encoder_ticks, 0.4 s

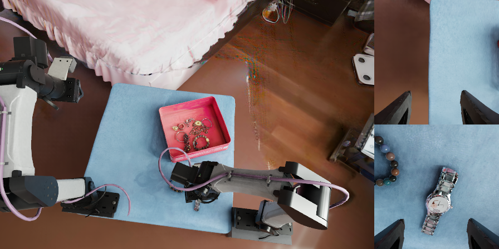R joints 74 89 47 -47 -1 61, 63 -76 50, -1 2 -100, 23 -97 -2, 56. L joints 14 75 89 -78 6 11, 277 360 303, 45 0 -90, 3 -100 2, 45. Camera -104 -30 908, 46 3 -89, 11 -99 2
2893,3063,2585,1513,2040,2745,56,2207,2901,3063,1157,2120,2167,45

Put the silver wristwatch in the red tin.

2895,3066,2583,1503,2045,2742,56,2206,2881,3066,1154,2125,2169,45
